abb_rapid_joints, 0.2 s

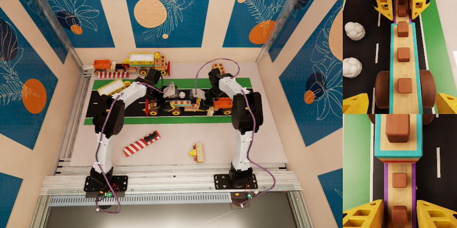R joints 9 121 93 -57 -30 -80, 403 -160 51, -1 50 -87, 100 0 -1, 31. L joints -27 126 99 -37 41 56, 407 -16 84, 0 -73 -68, -100 2 -3, 64. Camera -166 -1 943, 50 -1 -87, -1 -100 0
T_ROB_R: MoveAbsJ [9.0,121.5,93.3,-56.8,-29.9,-79.6], vmax, fine, tool0;
T_ROB_R: g_MoveTo 30.9;
T_ROB_L: MoveAbsJ [-26.6,126.2,99.0,-36.9,40.6,56.1], vmax, fine, tool0;
T_ROB_L: g_MoveTo 64.2;

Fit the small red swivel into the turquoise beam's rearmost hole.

T_ROB_R: g_MoveTo 0.0;
T_ROB_L: MoveAbsJ [-25.1,124.5,98.5,-41.9,38.9,57.8], vmax, fine, tool0;
T_ROB_L: g_MoveTo 65.5;
